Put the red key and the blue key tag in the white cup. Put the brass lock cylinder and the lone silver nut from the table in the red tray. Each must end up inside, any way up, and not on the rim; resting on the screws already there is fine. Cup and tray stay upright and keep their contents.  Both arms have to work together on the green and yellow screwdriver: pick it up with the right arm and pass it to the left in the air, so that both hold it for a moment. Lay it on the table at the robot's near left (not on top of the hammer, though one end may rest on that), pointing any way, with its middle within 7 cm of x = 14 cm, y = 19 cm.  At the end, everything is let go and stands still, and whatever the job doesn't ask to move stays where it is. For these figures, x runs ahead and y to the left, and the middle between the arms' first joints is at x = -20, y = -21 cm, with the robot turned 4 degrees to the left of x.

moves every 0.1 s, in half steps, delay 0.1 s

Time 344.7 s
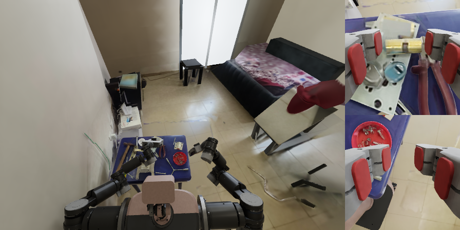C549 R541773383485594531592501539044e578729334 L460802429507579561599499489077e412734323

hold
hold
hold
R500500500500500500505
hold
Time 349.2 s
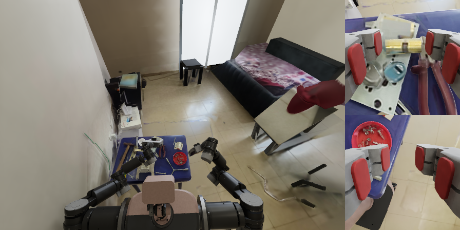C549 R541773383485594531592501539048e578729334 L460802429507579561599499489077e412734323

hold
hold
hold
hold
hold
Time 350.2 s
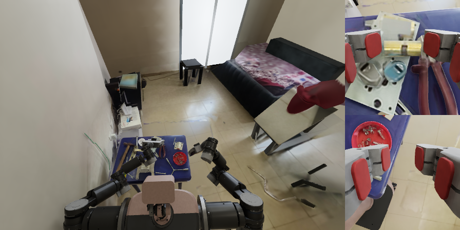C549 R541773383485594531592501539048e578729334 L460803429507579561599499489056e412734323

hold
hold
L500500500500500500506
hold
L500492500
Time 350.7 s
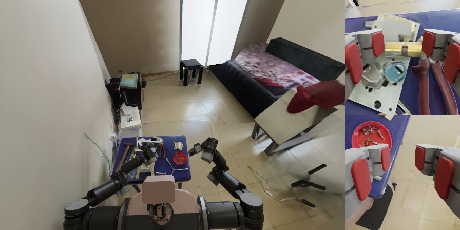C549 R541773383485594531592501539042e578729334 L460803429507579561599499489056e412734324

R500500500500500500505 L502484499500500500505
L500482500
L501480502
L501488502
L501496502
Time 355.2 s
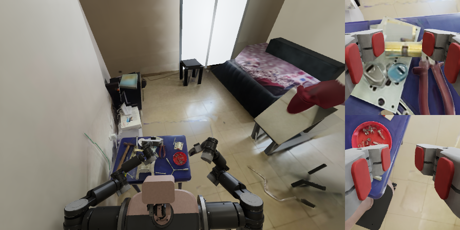C549 R541773383485594531592502539048e578729334 L459799429506579561600499490056e412732324

hold
hold
hold
hold
hold
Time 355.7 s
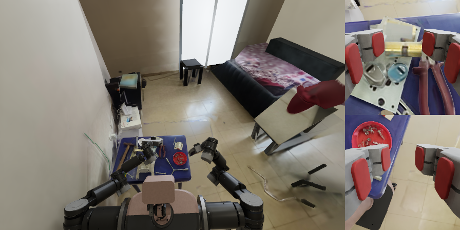C549 R541773383485594531592502539045e578729334 L459799429506579561600499490056e412732324

R500500500500500500505
hold
hold
hold
hold
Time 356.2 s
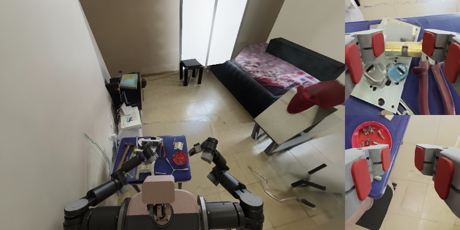C549 R541773383485594531592502539048e578729334 L459799429506579561600499490056e412732324

hold
hold
hold
hold
hold
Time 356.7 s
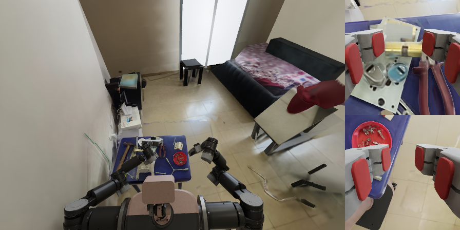C549 R541773383485594531592502539043e578729334 L459799429506579561600499490056e412732324

R500500500500500500505
hold
hold
hold
hold
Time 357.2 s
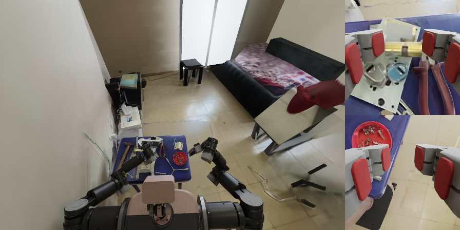C549 R541773383485594531592502539048e578729334 L459799429506579561600499490056e412732324

hold
hold
R500500500500500500505
hold
hold
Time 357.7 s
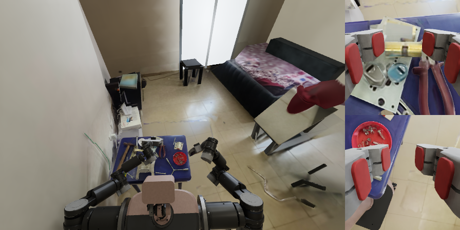C549 R541773383485594531592502539042e578729334 L459799429506579561600499490056e412732324

R500500500500500500505
hold
hold
hold
L500488500
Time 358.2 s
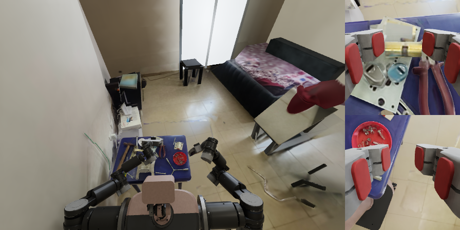C549 R541773383485594531592502539048e578729334 L459799429506579561600499490056e412732324

L500478500
L509466495502504499500
L519458488502508499500
L542470473503520497500
L561482459505532496500
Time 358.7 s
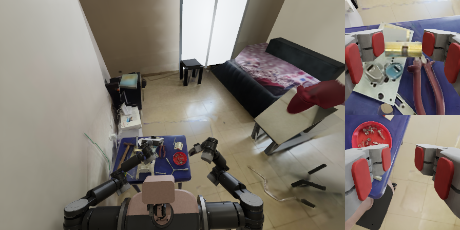C549 R541773383485594531592502539043e578729334 L465790427513578561598498482056e411733324

R500500500500500500505 L572492447505536496500
L575494446507538496500
L579498445505536496500
R500500500500500500505 L579500443505534496500
L579500443505532496500e509528476
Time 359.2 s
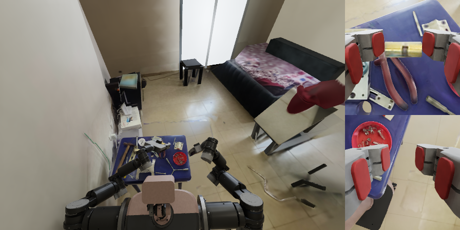C549 R541773383485594531592502539048e578729334 L485788412536574557586497450056e407741321

L577506443504528499500e522526475
L581510444503524497500
L581510444503524497500
L579512443504522499500
L579510445504522499500e532514476
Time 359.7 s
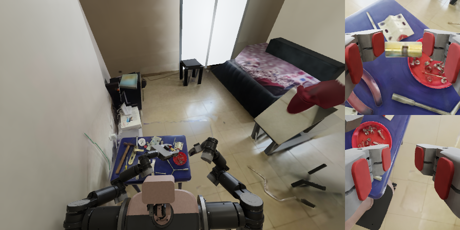C549 R541773383485594531592502539043e578729334 L505791398550571550572498431056e410746316

R500500500500500500505 L563520454502518499500e531518472
L550528464501512498500
L527536479499508498500
L510542491
L502532499e507514481
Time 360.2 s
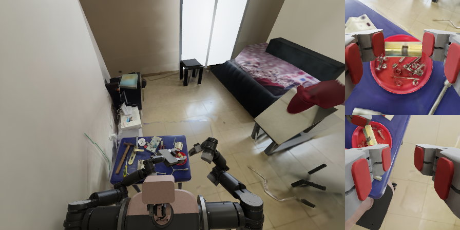C549 R541773383485594531592502539048e578729334 L517797390556569545564498423056e415749311

L499522498e511514480
L501510498
R500500500500500500506
hold
hold
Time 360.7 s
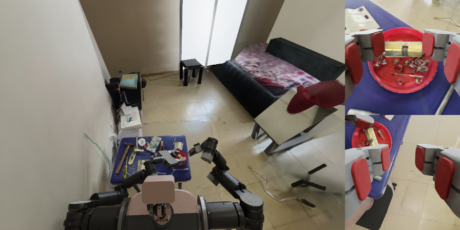C549 R541773383485594531592502539043e578729334 L516801390555570545565498424056e415751308

R500500500500500500505
hold
hold
hold
hold
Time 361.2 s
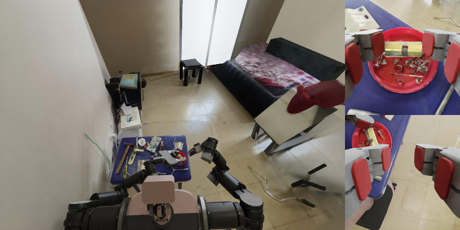C549 R541773383485594531592502539049e578729334 L516801390555570545565498424056e415751308

hold
hold
R500500500500500500505
hold
hold
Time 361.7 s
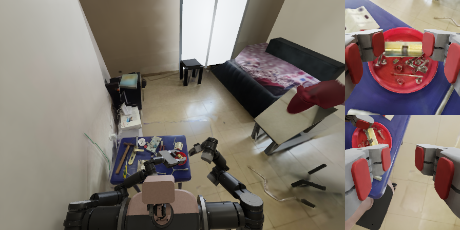C549 R541773383485594531592502539042e578729334 L516801390555570545565498424056e415751308

R500500500500500500506
hold
hold
hold
hold
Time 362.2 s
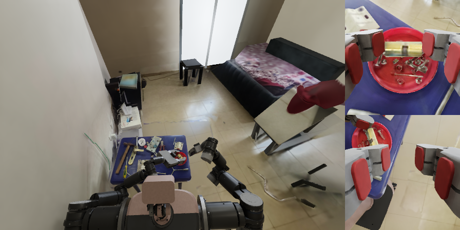C549 R541773383485594531592502539049e578729334 L516801390555570545565498424056e415751308

hold
hold
hold
hold
hold
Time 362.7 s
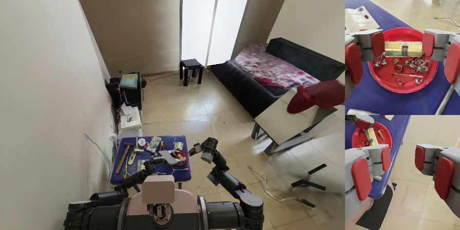C549 R541773383485594531592502539043e578729334 L516801390555570545565498424056e415751308

R500500500500500500505
hold
hold
hold
hold
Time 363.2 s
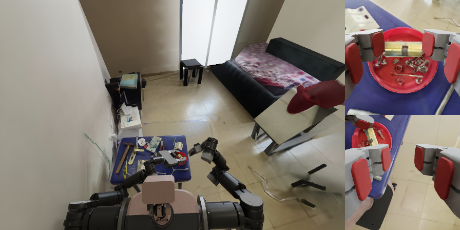C549 R541773383485594531592502539048e578729334 L516801390555570545565498424056e415751308

hold
hold
R500500500500500500505
hold
hold
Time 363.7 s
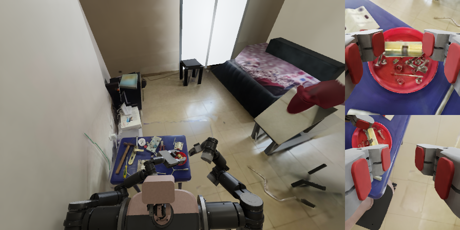C549 R541773383485594531592502539042e578729334 L516801390555570545565498424056e415751308

R500500500500500500505
hold
hold
hold
hold
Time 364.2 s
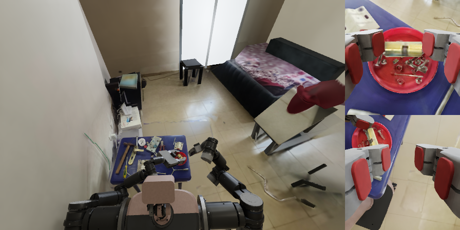C549 R541773383485594531592502539047e578729334 L516801390555570545565498424056e415751308

hold
hold
R500500500500500500505
hold
hold
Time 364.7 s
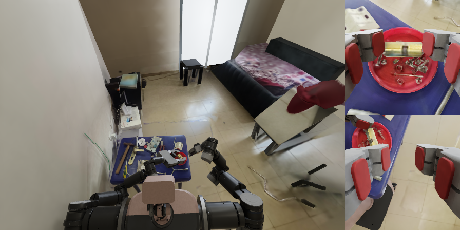C549 R541773383485594531592502539045e578729334 L516801390555570545565498424056e415751308

R500500500500500500505
hold
hold
hold
hold
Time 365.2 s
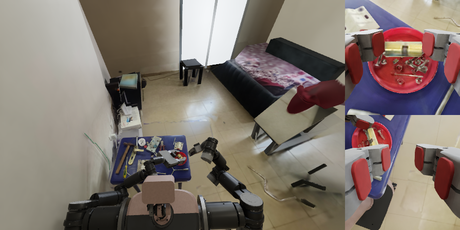C549 R541773383485594531592502539047e578729334 L516801390555570545565498424056e415751308

hold
hold
R500500500500500500505
hold
hold
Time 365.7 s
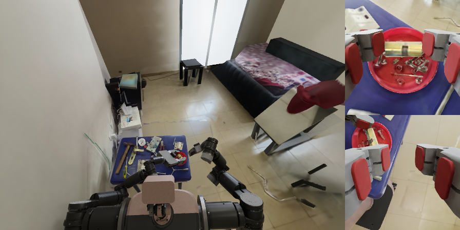C549 R541773383485594531592502539042e578729334 L516801390555570545565498424056e415751308

R500500500500500500505
hold
hold
hold
hold
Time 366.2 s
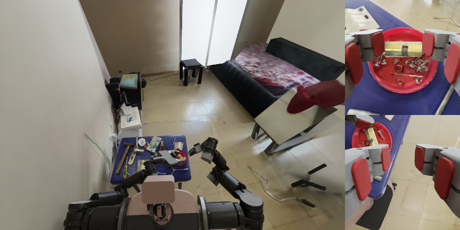C549 R541773383485594531592502539048e578729334 L516801390555570545565498424056e415751308

hold
L500502500
R500500500500500500505
L500504500
L500506500
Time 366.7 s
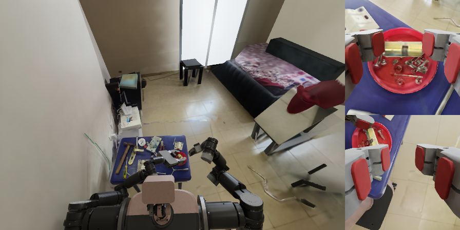C549 R541773383485594531592502539045e578729334 L516801390556570545565498424056e415751308

L500504500
hold
hold
hold
hold
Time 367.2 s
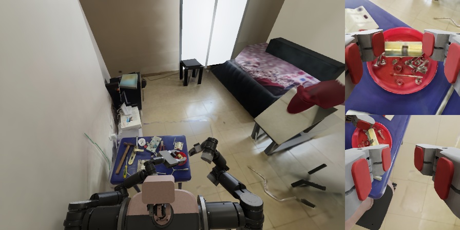C549 R541773383485594531592502539048e578729334 L517802390556570545564498424056e415751308

hold
hold
R500500500500500500506
hold
hold
